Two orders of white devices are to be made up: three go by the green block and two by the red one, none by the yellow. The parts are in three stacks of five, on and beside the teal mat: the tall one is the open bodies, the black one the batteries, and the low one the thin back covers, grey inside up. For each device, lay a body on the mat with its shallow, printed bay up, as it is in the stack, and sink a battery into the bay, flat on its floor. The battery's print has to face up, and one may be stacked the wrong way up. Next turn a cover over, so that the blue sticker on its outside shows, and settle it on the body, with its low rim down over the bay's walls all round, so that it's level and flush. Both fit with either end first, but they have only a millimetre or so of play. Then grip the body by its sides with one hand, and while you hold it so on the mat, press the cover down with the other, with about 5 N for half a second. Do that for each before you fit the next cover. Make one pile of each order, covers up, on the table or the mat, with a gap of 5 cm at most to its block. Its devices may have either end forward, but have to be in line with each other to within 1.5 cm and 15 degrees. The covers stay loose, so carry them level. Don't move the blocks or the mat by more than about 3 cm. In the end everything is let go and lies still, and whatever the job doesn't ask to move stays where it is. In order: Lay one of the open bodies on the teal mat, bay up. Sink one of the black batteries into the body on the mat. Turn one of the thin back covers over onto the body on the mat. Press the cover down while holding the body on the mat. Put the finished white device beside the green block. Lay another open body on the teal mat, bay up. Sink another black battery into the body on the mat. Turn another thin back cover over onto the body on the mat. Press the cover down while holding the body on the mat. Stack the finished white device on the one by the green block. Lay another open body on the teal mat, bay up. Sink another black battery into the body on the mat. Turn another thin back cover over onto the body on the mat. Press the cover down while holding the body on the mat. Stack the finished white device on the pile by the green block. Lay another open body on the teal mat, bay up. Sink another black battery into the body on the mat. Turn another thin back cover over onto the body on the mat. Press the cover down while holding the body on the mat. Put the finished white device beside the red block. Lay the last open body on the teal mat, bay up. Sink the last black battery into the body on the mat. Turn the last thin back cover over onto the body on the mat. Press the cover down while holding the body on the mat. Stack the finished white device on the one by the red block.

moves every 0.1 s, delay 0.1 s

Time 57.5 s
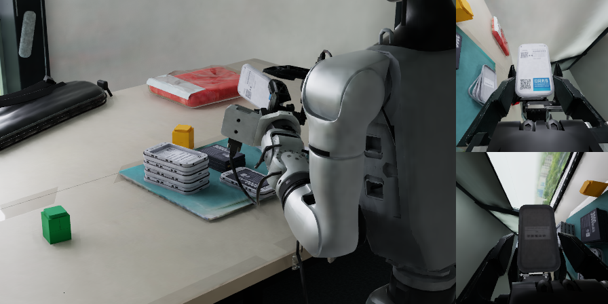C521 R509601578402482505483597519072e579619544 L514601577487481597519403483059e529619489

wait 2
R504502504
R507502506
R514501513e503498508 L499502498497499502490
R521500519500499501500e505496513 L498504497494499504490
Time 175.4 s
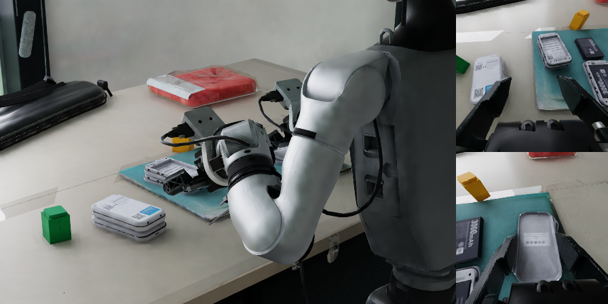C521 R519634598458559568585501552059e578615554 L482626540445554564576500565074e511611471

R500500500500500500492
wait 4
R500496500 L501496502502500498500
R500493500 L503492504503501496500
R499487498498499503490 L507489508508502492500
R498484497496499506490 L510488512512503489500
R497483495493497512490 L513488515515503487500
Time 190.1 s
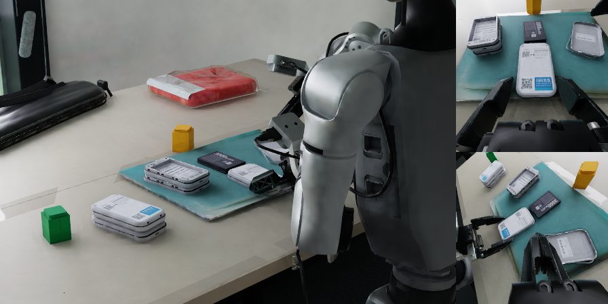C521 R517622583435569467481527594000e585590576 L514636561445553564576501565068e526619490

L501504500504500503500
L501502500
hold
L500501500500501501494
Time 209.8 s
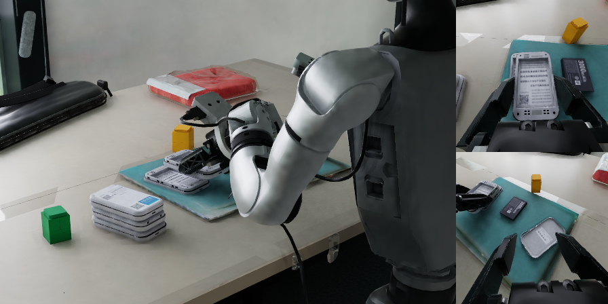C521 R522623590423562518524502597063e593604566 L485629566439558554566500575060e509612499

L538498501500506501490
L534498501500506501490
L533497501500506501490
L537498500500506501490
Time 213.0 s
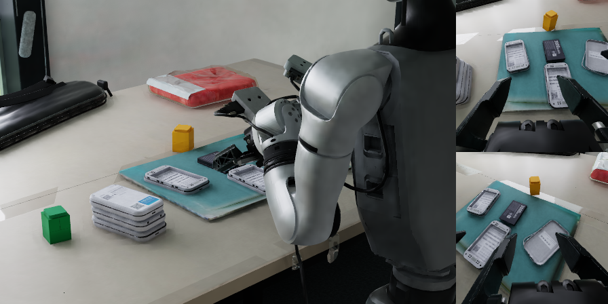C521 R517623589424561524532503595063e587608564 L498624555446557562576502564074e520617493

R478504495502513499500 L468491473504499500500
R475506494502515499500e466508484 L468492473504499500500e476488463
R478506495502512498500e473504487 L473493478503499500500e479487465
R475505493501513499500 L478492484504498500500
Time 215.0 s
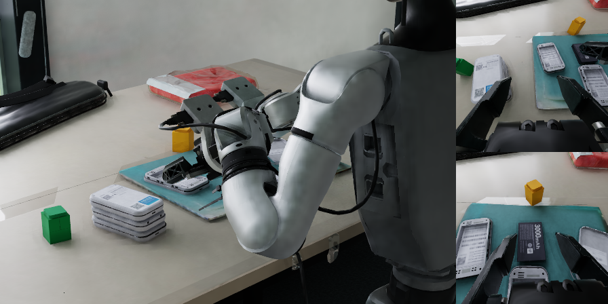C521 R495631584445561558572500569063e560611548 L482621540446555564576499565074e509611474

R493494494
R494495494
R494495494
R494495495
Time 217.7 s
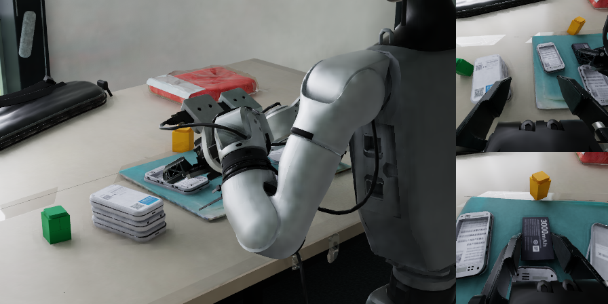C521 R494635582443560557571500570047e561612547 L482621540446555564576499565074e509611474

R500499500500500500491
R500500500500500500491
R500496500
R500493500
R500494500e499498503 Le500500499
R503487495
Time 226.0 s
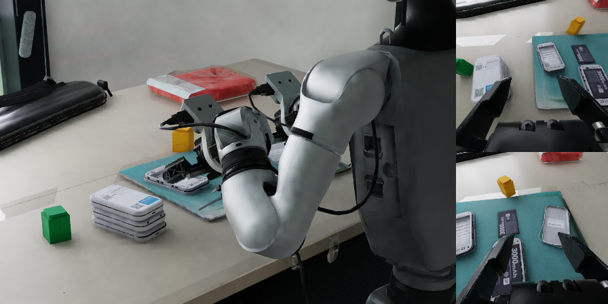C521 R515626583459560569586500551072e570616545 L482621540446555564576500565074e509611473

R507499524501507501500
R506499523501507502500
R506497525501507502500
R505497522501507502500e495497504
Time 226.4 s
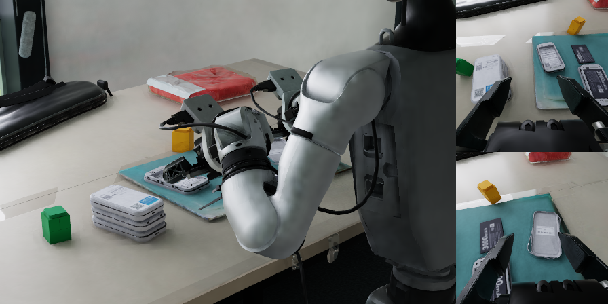C521 R517628590465561571589500545072e570615548 L482621540446555564576500565074e509611473

R504497519501505501500e495497503
R503496514502504501500
R501498509
R501500508502502501500
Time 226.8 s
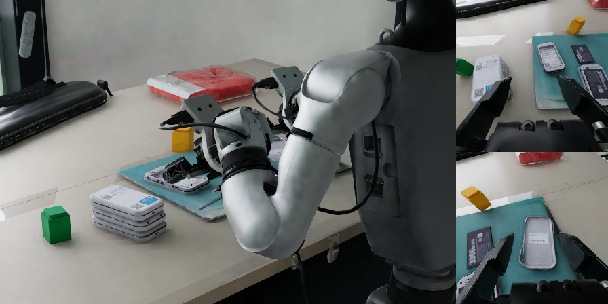C521 R518628595468561573591500540072e570615549 L482621540446555564576500565074e509611473

R500502507
R501504507
R501504507501502501500
R500502506
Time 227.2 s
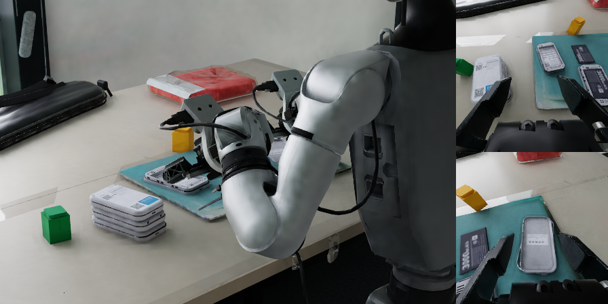C521 R519630597469561573592500539072e570615549 L482621540446555564576500565074e509611473

R500499504
R500497504
R500496503
R499495503
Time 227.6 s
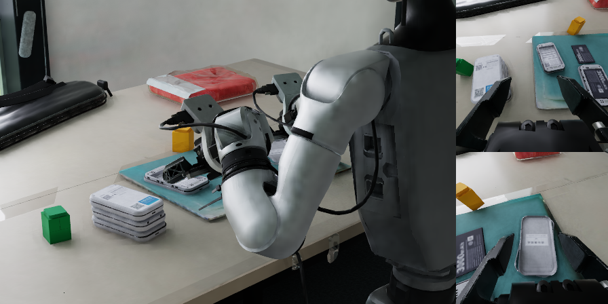C521 R519632597469561573592500538072e571615549 L482621540446555564576499565074e509611473

R499495503
R499496502
R499496502
R499498501
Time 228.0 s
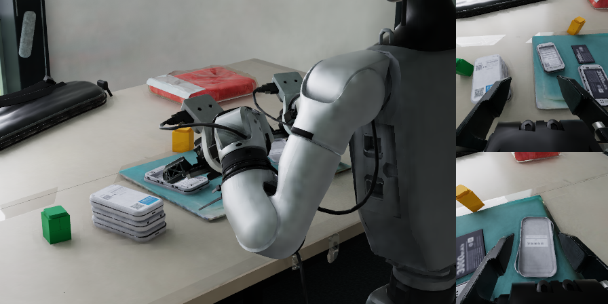C521 R519631598469560574593501538072e571615549 L482621540446555564576499565074e509611473

hold
hold
hold
hold
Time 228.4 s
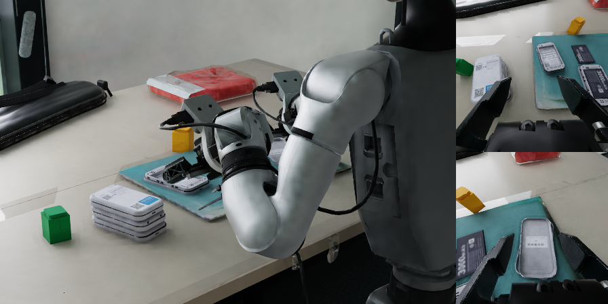C521 R519631598469560574593501538072e571615549 L482621540446555564576499565074e509611473

R501504501500501500500
R501507501501502500500
R502509501500503500500
R502510500
R501510499
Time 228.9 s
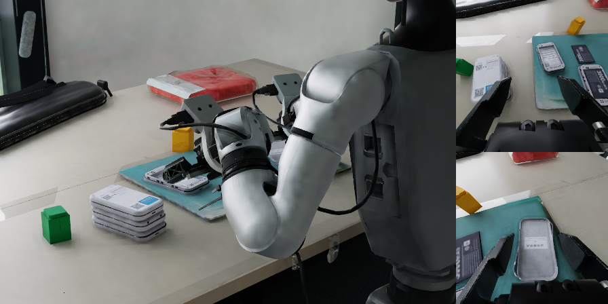C521 R519632599471559575593500536072e571615549 L482621540446555564576499565074e509611473

R501510499
R501508499
R501507499
R501505499
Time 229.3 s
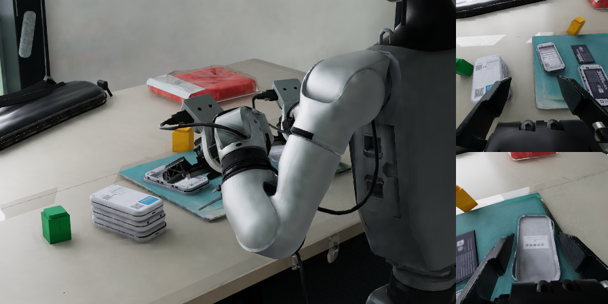C521 R519635599472559576594500535072e571615549 L482621540446555564576499565074e509611473

R501504498
R501503498
R501502498
R502502499
R502502499
hold
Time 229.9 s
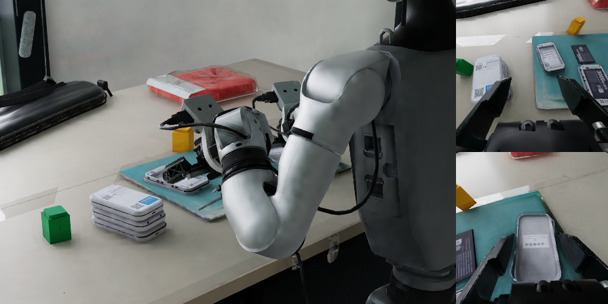C521 R519635599472559575594500535072e571616549 L482621540446555564576499565074e509611473

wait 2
R499501499
R498502499
R499502500
hold
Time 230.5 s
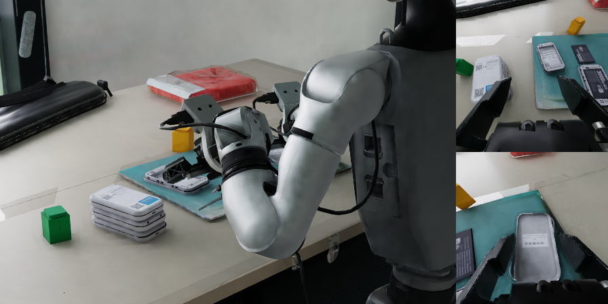C521 R520636599472560575594500535072e572616548 L482621540446555564576499565074e509611473

R499499500501500500478
R499499500501500500478
R500499501501500500489
R500500500500500500492
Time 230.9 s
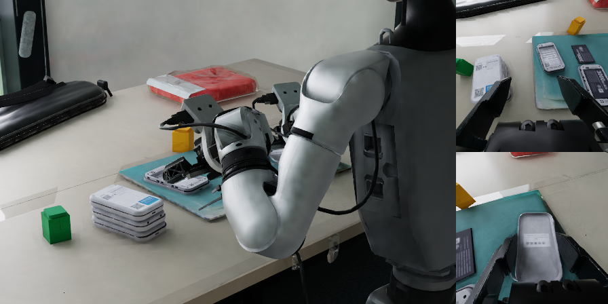C521 R519636599472559576594500535060e572616548 L482621540446555564576499565074e509611473

R500500500500500500492
R500500500500500500492
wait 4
R500498500
R500495500
R499491500
R499488500
R499491500
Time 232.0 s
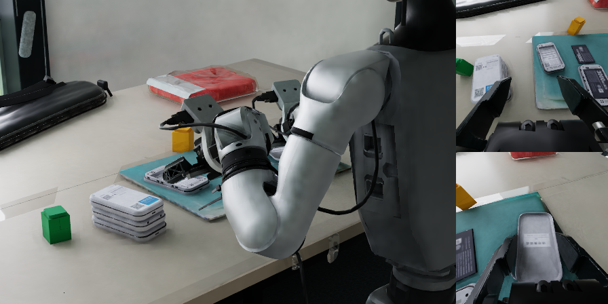C521 R520634599472559576594498535060e571616549 L482621540446555564576499565074e509611473

R499496500
R499498500
R499498500
R499498500
R499498500
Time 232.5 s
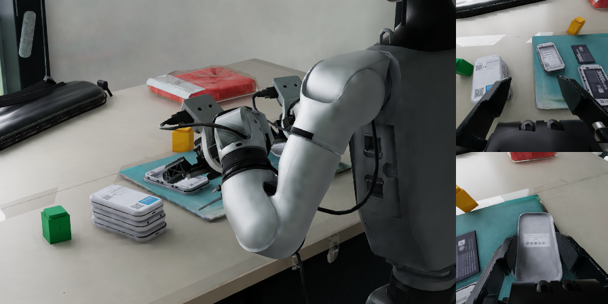C521 R520633599472559576594499535060e571615549 L482621540446555564576499565074e509611473

hold
hold
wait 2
R498496498498499504490 L501496502502500499500
R497492496497498507490 L503492504504501497500
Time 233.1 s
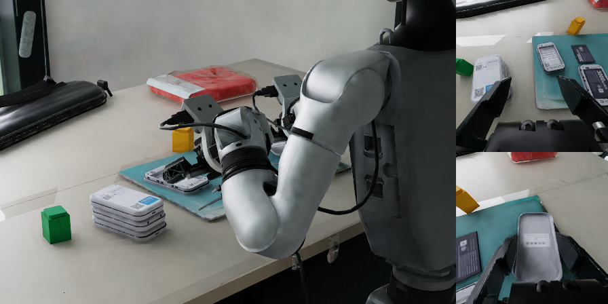C521 R519632599472559576594500535060e571615549 L482621540446555564576499565074e509611474

R496489494494496513490 L507490509508502493500
R496489492492494516490 L510490512512503489500
R495488491491493518490 L512491515515503487500
R494487491491493519490 L513491516516503485500
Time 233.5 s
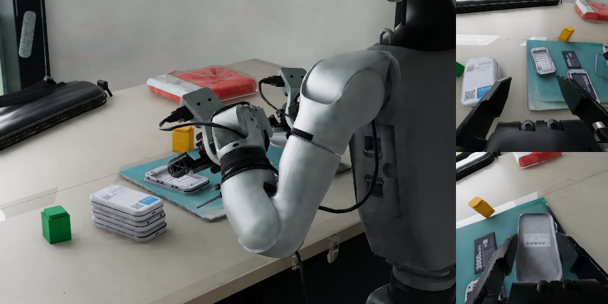C521 R517628596459559570590517539059e572616548 L484618543452552570576486563074e510612475

R495488490491493520490 L513491516516503485500
R495488490491493520490 L513491516517503485500
R495487491491493520490 L514491516517503485500
R495486492491493520490 L513492516517503485500
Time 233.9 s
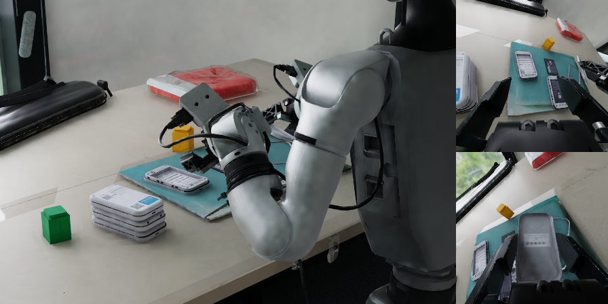C521 R515623593440554559580542543059e575617546 L489615548464545582574460555074e513614476

R495487491491493520490 L512491516516503485500
R495487491491493521490 L512492516516503485500
R496486492491494521490 L513491517516503485500
R496486492490494521490 L513491517517503486500
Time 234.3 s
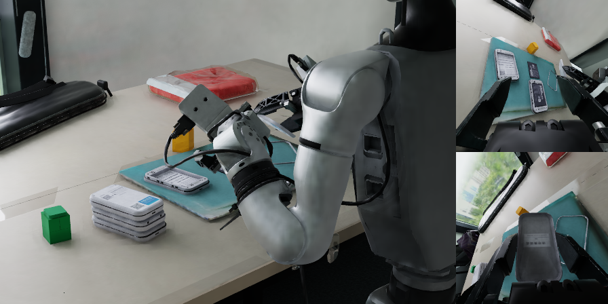C521 R512618590423542548563564543059e578618545 L494611554474533591565437542074e518617478

R495486491490493521490 L514492517516504486500
R495487490490493521490 L515492516516504486500
R495488491490493520490 L516492517516505485500
R496487491490493520490 L516492517517504485500
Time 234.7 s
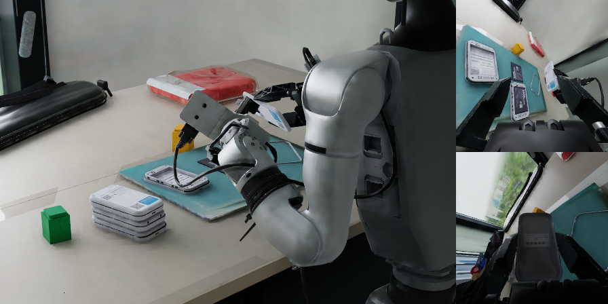C521 R511613587411526538541582540059e579619543 L498608559481518597553419526074e523618481

R496487491490493520490 L516492517517504485500
R496488491489493520490 L516491517516504486500
R496488491489494520490 L517491517516505486500
R497490492490494518490 L516491515515505488500
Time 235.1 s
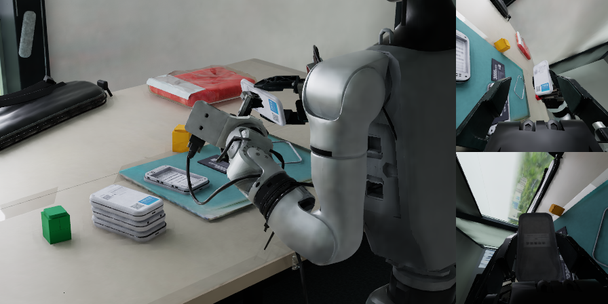C521 R509607584404507528517593533059e580619542 L501605564486502599538408507074e528619485

R499495495494497511490e501501497 L512493510509504493500e501500502
R499498497495497507490 L510494508506503495500
R500500498497499504490e501500499 L509494505505503497500e496500498
R499498496496498506490 L510493507507503495500
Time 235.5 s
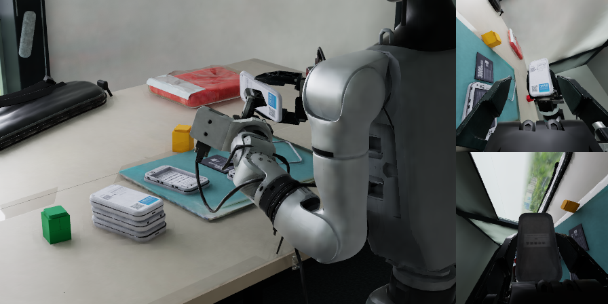C521 R508604582403496524502596527059e579619541 L503604567487494599530405498074e530619486

R500498497497498504490e500500498 L510494506506503496500e498500499
R500499497496498505490 L509494506506503495500
R499498496496497507490 L511492507507503495500
R499498496497497506490e500500498 L509493506506503496500e501500502
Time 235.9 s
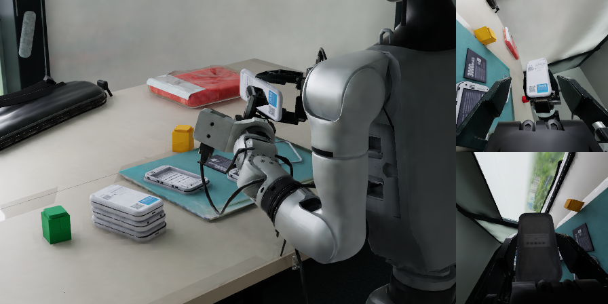C521 R508603582403491523497597525059e579619540 L504603568488489599526404492074e529619486

R499499496496497505490 L510493506506503496500
R499499497497498503490e500500498 L509494505505503497500e498500500
R499497496497498505490 L508494505506503496500
R499498497498498504490e499500498 L509494505505503497500e498500500
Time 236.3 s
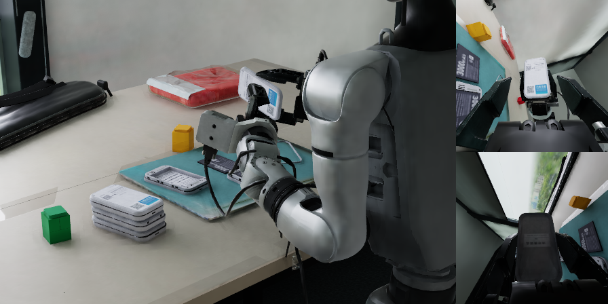C521 R507602581403487521491597522059e579619540 L505603569488484598522403487074e530619486

R499497496497497506490 L508494505505502496500
R499498497497498504490 L509493505505503496500
R499499497498498503490 L507494503504502497500
R499499498 L507495503503503499500
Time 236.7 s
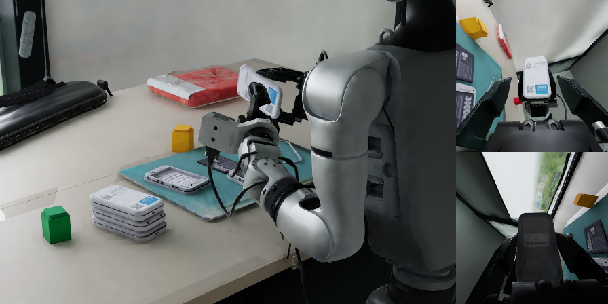C521 R507601581404482520486597519059e578619540 L506602570488481597519403484074e529619487

R499500498 L507495502502502499500
R500500498 L507496502
R500501498 L506496501
R500501498 L505496501
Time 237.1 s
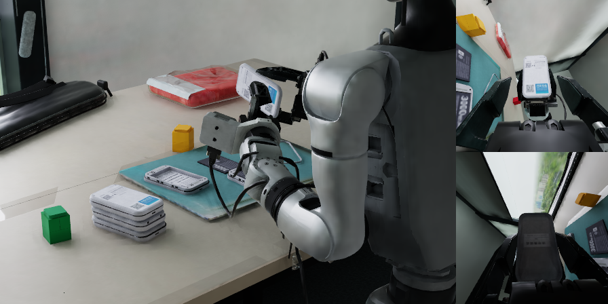C521 R507601580404481520485597519059e578619540 L507602571489481597518403483074e529619487

R500502498 L503497501
L502498500
hold
hold
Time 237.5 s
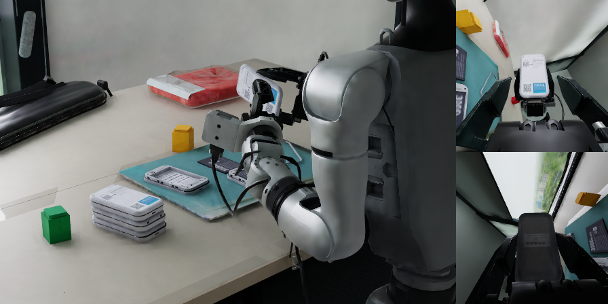C521 R507601580404481520485597518059e578619539 L508601571489480597517403481074e529619487

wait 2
Re500500499 Le496500498
Re500500500 Le494500497
L506500506
Re499500499 L504500506e497500502
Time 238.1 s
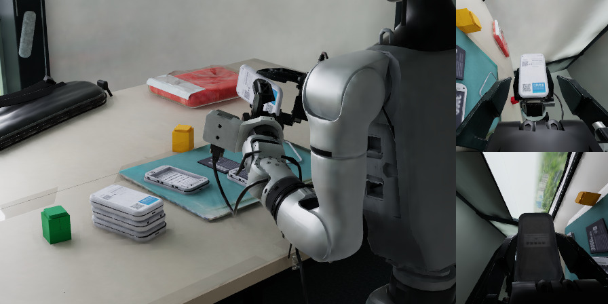C521 R507601580404481520485597518059e578619539 L508601571490479597517403481074e529619487

L509501511
Re499500500 L506503508e497500503
R500500502e500500500 L503503505e495500500
L506503506498500501500
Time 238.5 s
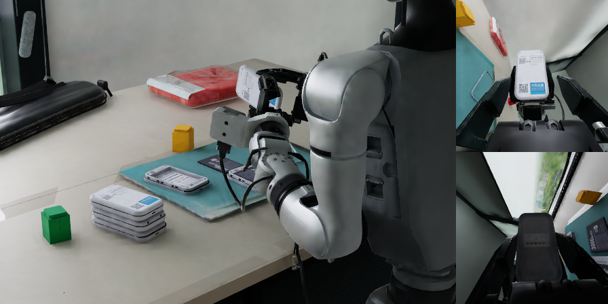C521 R507601580404481519485597518059e578619539 L511600574489478597516403480074e529619488

Re499500500 L505502506e496500502
L508502509
L506503507
Re500500500 L503503504e498500502
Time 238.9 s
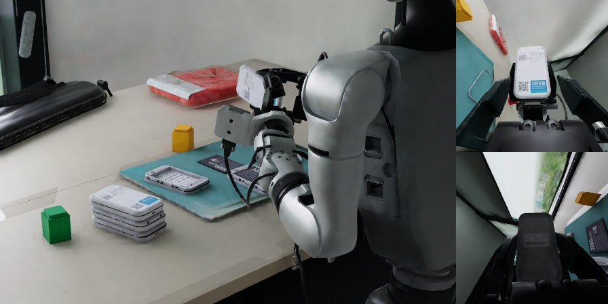C521 R507601580404481519485597519059e578619539 L513600576490479597515403481074e528619489

L502502502
L501502502
L500501501
L500501501499500501475
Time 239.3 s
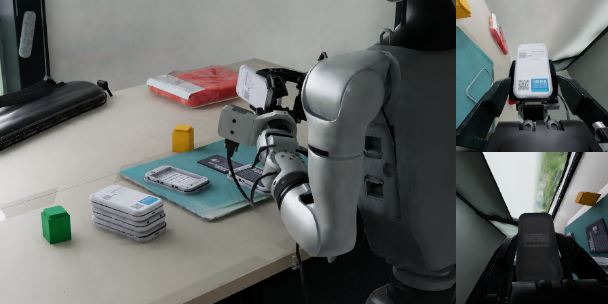C521 R507601580404482519485597519059e578619539 L513601576489480597515403481074e528619489

L500501501499500501475
L500501501499500501486
L501500500500501501491
L501500500500501501491
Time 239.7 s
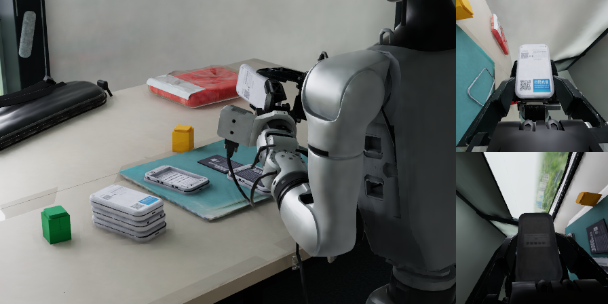C521 R507601580404481519484597519059e578619539 L513601577489481597516403482059e528619489

L500500500500500500491
R500501500499500499514
R500501500500500500514
R501499500500500501509
hold
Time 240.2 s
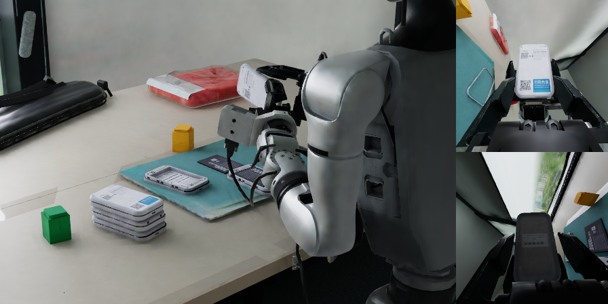C521 R507601580404482520485597518071e578619539 L513601577489480597516403482059e528619489

hold
hold
R504500503
R507500506
R515500512 L500502499498500503490
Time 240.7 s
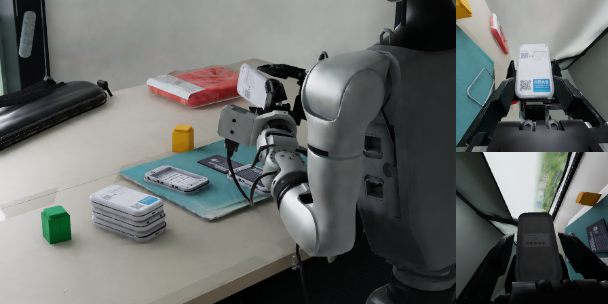C521 R507601580404481519484597518072e578619540 L513601577489480597516403482059e527619489

R523501519500501499500 L500504498495499505490
R525504518504502493500 L500508497491499509490
R523507515508503488500 L500510496488498511490
R519509510511503484500 L500512495486498513490
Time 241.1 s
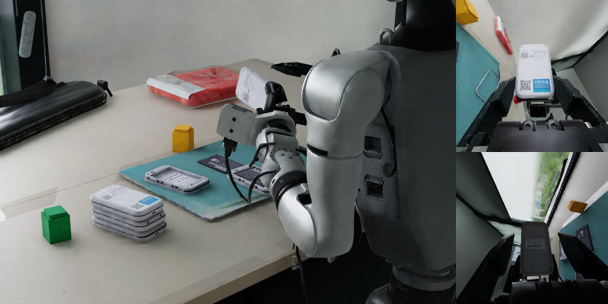C521 R514602586403485520490597521072e583619543 L513603576489487599522403489059e527619488

R517509507513503483500e507499504 L499512495485498514490
R515510505513504482500e504499502 L499513494484498515490
R514512506513505481500 L499513494484498516490
R513511505514505481500 L499512494484497516490
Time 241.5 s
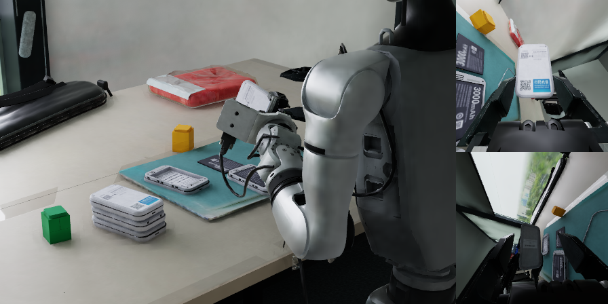C521 R519606587402502521510593535072e586618545 L513608574488504599538408508059e524619486

R513513505514505481500 L498513494484497516490
R512512504514504481500 L498513494484497516490
R512512503513504481500 L498513494484498516490
R512512503513504481500 L498513494483497515490
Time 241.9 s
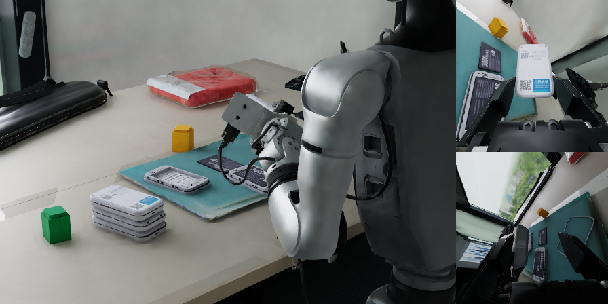C521 R523609589405517527529583547072e589618546 L513612573484519597552418524059e522618485

R512513503513504481500 L497513494483497515490
R513513504514505481500 L496514493483497516490
R513513504514505481500 L497514493484497516490
R513512505514505480500 L497514493484497516490
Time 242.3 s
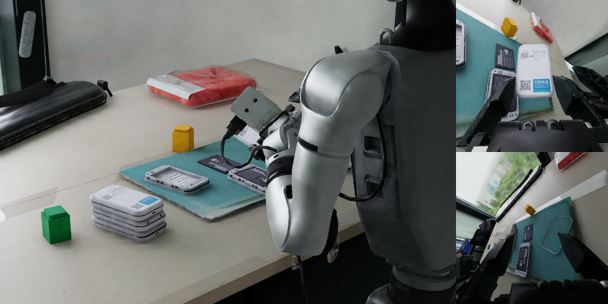C521 R527614589413535535549564559072e592617547 L513618571476536590566438542059e519618488

R513512505514505480500 L496514493483497516490
R514512505513505480500 L496514493483497516490
R514512505513505481500 L496514492483497516490
R514512505514505481500 L496515492483496516490
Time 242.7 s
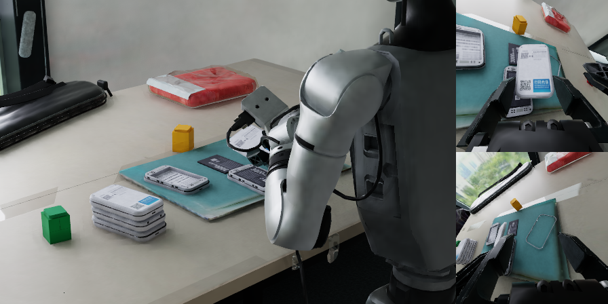C521 R531618589424547545564542565072e593617547 L513623569466548581574461554059e518617491

R514511505514505481500 L496515493484497515490
R511508505509504486500 L496511495489497510490
R510507504508503488500 L496510495490498509490
R509506505508503490500 L496509496491498508490
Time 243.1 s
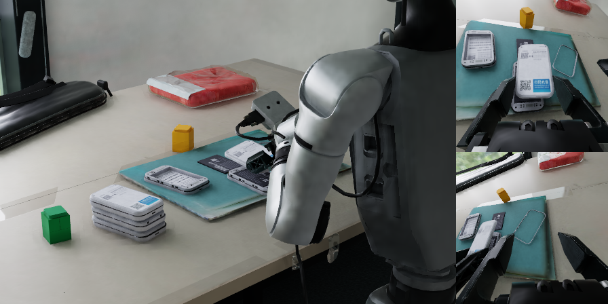C521 R534622590435554553571520567072e594617548 L512628567456554572577482561059e518617494

R509505505508503490500 L496509497491498509490
R509505505507504491500 L496509497493498507490
R508504505506503492500 L497509498494498505490
R508503505505503493500 L497509498495498504490e508502501
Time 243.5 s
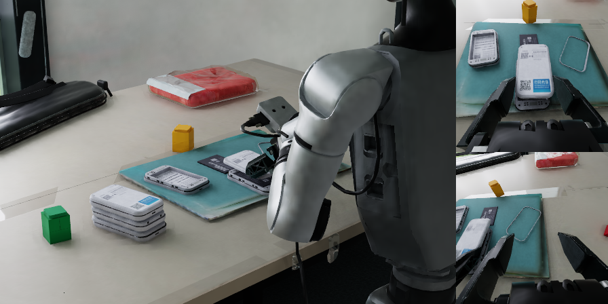C521 R536624590441556558574508567072e594617548 L512631565451557566578494563059e518617496

R507502504503503495500 L497506499497498503490e508502501
R505501504502502497500e505497504 L496503499499498502490
R504500504e505497504 L495500499
R503499504 L497500500
